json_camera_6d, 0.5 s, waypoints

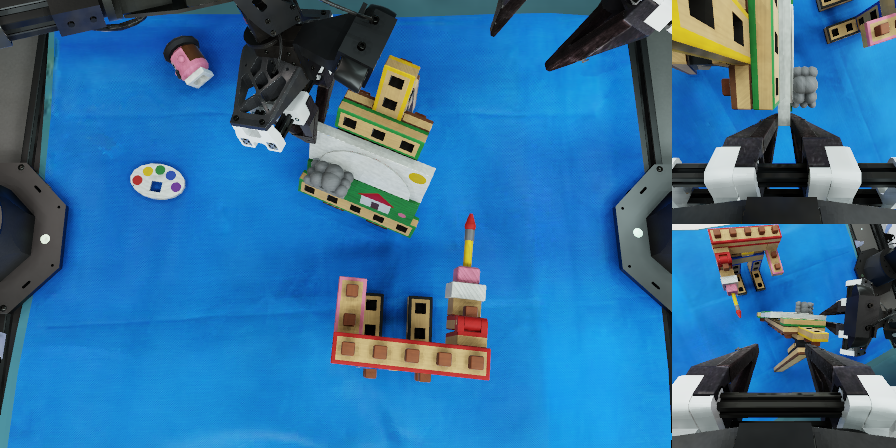R 159 -149 465, -46 59 66, -87 -44 -21, 52. L -25 -104 633, 29 50 81, -39 84 -38, 12. Camera 770, 1 -23 -97
{"right": {"position": [0.159, -0.149, 0.465], "rotation": [-0.168, 0.672, -0.722, -0.872, -0.442, -0.209], "gripper": 0.052}, "left": {"position": [-0.025, -0.104, 0.633], "rotation": [0.875, 0.202, -0.440, -0.386, 0.839, -0.383], "gripper": 0.012}}

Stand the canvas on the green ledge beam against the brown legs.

{"right": {"position": [0.159, -0.149, 0.465], "rotation": [-0.168, 0.671, -0.722, -0.872, -0.443, -0.208], "gripper": 0.052}, "left": {"position": [-0.020, -0.115, 0.636], "rotation": [0.891, 0.161, -0.424, -0.372, 0.794, -0.481], "gripper": 0.000}}
